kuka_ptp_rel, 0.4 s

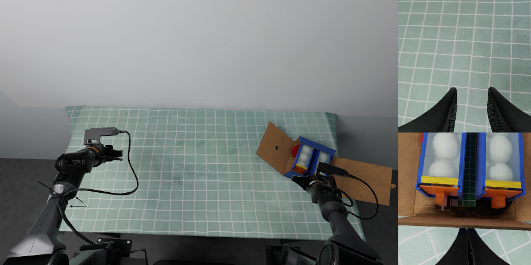R joints -22 77 -28 -4 15 5, 262 -410 88, 45 -21 -87, -37 -93 4, 0. L joints 9 76 -48 -1 33 2, 326 336 184, 58 12 -81, 11 -99 -6, 29. Camera -7 -4 911, 50 1 -87, 3 -100 0

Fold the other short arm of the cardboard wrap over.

R: PTP_REL {A1 -0.06, A2 -0.78, A3 -3.35, A4 1.10, A5 4.32, A6 -1.13}
L: GRIP(29.8)
